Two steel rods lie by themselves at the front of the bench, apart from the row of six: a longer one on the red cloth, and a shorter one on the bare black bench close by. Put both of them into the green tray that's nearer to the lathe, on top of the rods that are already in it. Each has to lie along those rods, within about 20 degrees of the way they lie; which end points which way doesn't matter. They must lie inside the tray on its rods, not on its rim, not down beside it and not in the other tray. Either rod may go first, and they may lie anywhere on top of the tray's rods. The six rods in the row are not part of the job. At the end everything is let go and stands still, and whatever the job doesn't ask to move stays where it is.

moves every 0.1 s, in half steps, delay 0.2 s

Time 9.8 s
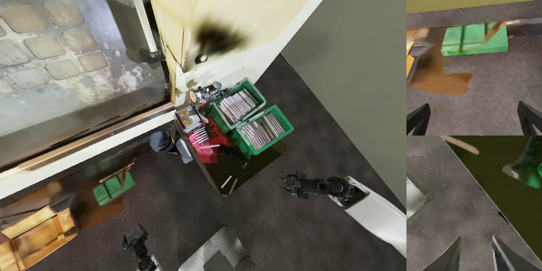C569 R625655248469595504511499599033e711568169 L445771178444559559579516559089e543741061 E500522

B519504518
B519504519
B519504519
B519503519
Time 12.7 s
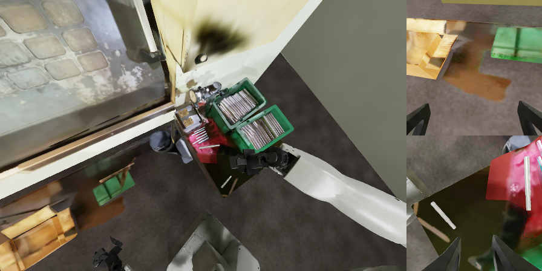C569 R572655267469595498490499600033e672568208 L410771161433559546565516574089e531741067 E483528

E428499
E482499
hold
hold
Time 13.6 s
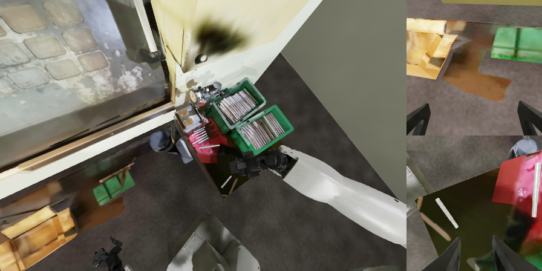C569 R573658263470595492474499597033e673569208 L410771161433559546565516574089e531741067 E450531

R505514470500464500500
R505516472500464500500e513520511
R505516474498466500500e515522513
R503514474498466502500
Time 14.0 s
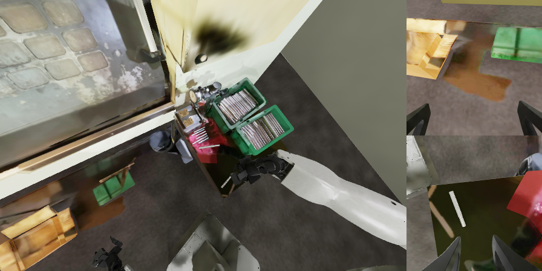C569 R575662256474595485448499586033e674571209 L410771161433559546565516574089e531741067 E450531

R505514478500464502500
R507522470500470500500
R506532464498476500500
R507536470498486500500
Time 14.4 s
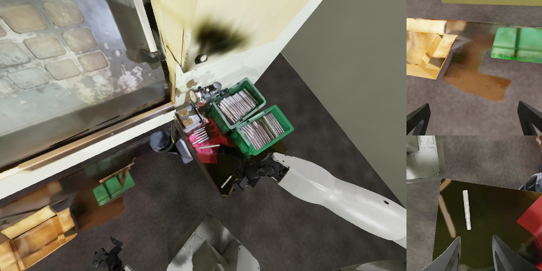C569 R576665252477595480432499573033e675573211 L410771161433559546565516574089e531741067 E450531

R503534480
R502536492
R500536498
R500536500e505524520
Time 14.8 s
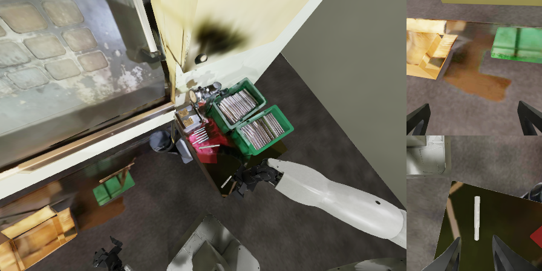C569 R576672248478595479428499569033e676576213 L410771161433559546565516574089e531741067 E450531

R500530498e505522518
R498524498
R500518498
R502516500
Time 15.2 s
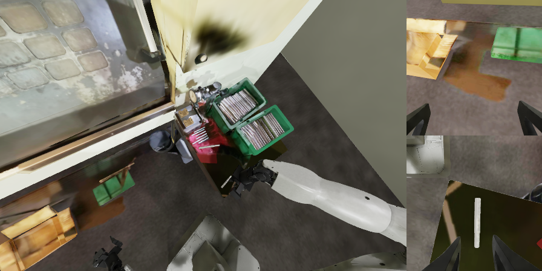C569 R576677247478595478427499569033e676579215 L410771161433559546565516574089e531741067 E450531

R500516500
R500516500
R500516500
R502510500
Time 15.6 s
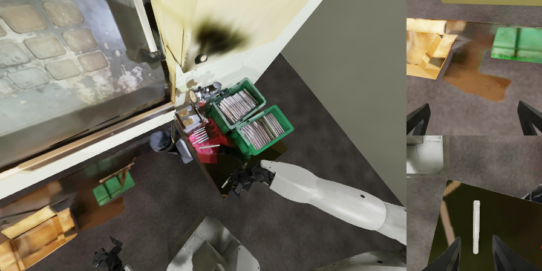C569 R576680247478595478427499569033e676580216 L410771161433559546565516574089e531741067 E450531

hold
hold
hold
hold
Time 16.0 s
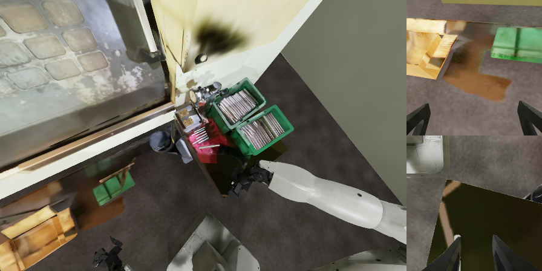C569 R576682247478595478427499569033e676581217 L410771161433559546565516574089e531741067 E450531

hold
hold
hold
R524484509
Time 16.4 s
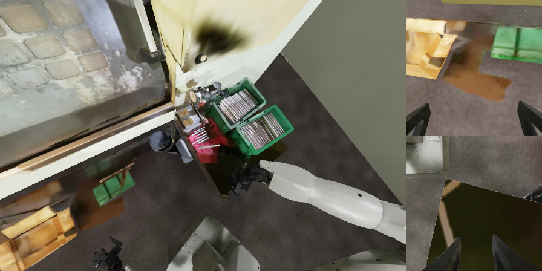C569 R577682247478595478427500569033e677580215 L410771161433559546565516574089e531741067 E450531

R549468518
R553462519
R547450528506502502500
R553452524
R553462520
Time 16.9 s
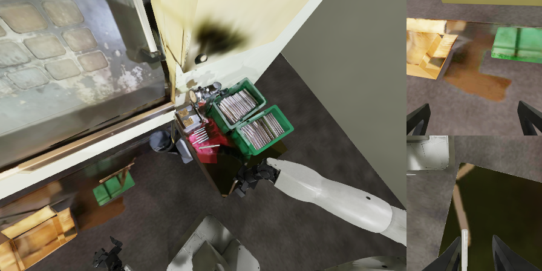C569 R587678250479595477427500569033e679577209 L410771161433559546565516574089e531741067 E450531

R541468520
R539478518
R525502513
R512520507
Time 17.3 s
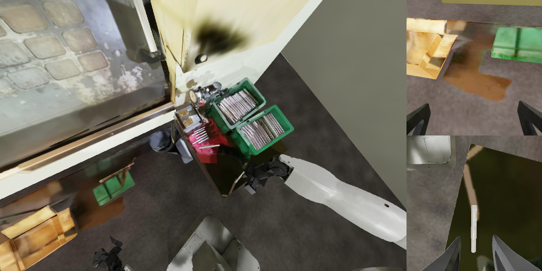C569 R595674253478595478428500569033e681575204 L410771161433559546565516574089e531741067 E450531

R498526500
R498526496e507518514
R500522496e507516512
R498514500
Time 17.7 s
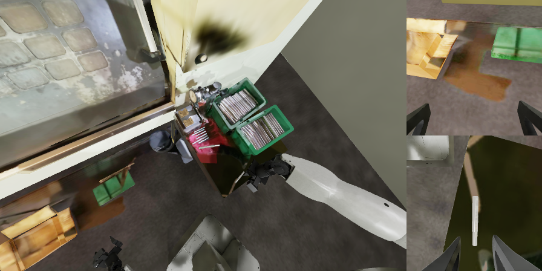C569 R597679254479595479428499569033e682576204 L410771161433559546565516574089e531741067 E450531

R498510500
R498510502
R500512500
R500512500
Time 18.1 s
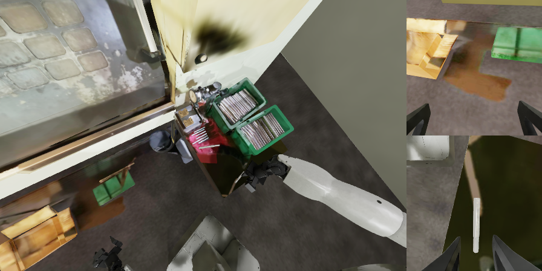C569 R596681254478595479428499569033e683578206 L410771161433559546565516574089e531741067 E450531

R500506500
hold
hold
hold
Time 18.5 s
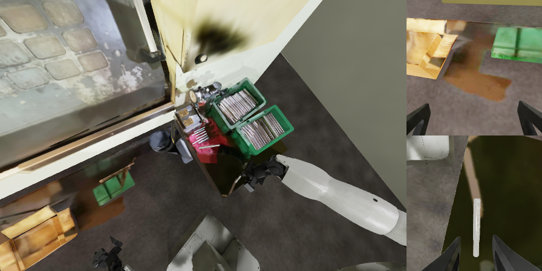C569 R596683254478595478428499569033e683579207 L410771161433559546565516574089e531741067 E450531

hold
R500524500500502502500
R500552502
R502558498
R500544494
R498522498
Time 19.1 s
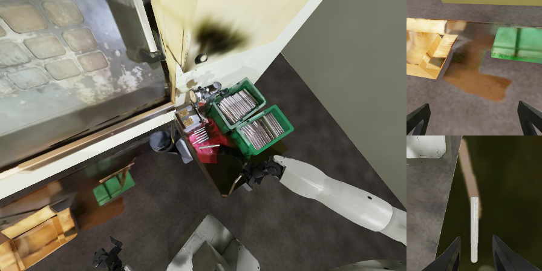C569 R596691254477595479428498570033e683581209 L410771161433559546565516574089e531741067 E450531

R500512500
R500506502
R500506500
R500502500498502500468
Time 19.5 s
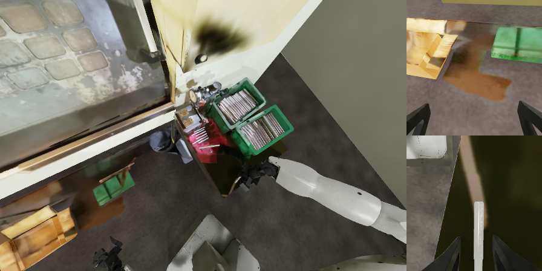C569 R596695254477595478428499570033e682584212 L410771161433559546565516574089e531741067 E450531

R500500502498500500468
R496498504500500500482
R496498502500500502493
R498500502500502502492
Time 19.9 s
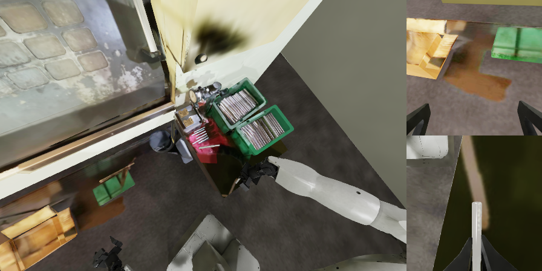C569 R597695254478595477428500570009e682584213 L410771161433559546565516574089e531741067 E450531

R498500502502502502492
R496484502
R496470502
R500440502
R506414498
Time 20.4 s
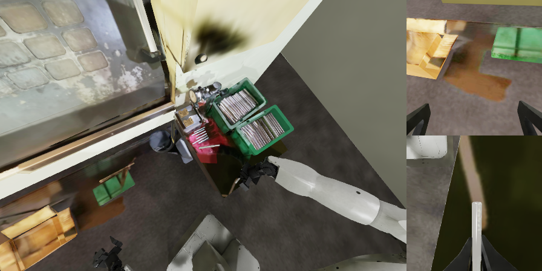C569 R596694254477595478429499571009e683582211 L410771161433559546565516574089e531741067 E450531

R502434502
R502468502
R504492496
R506498494
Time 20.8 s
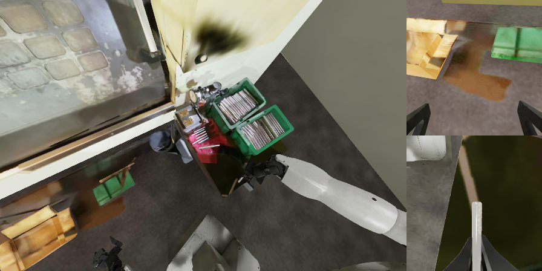C569 R596683255476595480429497571009e683579207 L410771161433559546565516574089e531741067 E450531

R502496494
R502496496
R502496498
R502496498
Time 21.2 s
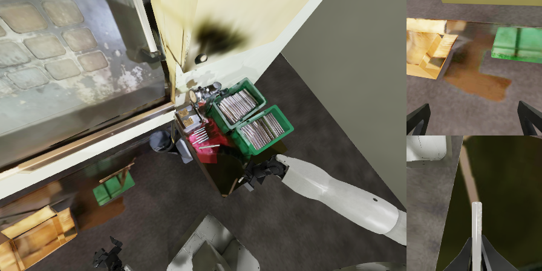C569 R596684255477595479429498571009e683579207 L410771161433559546565516574089e531741067 E450531

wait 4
R498450508500516500492
R497404516498532500492
R500380534502540498492
R498374550508540498492
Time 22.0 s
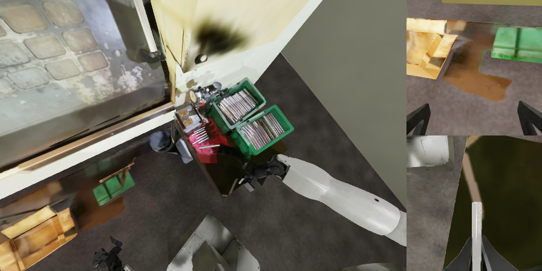C569 R596674255474594478439502580009e683575203 L410771161433559546565516574089e531741067 E450531

R501406558504536498492
R499430564502532500492e496492500
R495458566502536500492e495502514
R493476560500540500492
